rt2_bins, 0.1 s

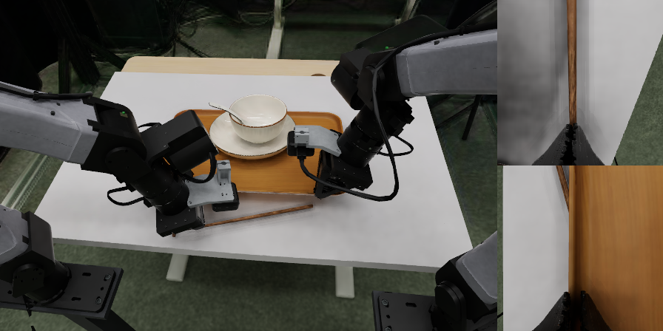R 184 -123 63, -18 41 -89, 98 2 -19, 9. L 124 89 25, 8 -23 -97, -95 -30 0, 3. Camera -167 -67 560, 62 12 -78, 11 -99 -6

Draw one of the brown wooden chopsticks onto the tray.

0 129 129 128 130 125 128 255 128 130 132 128 129 117 255
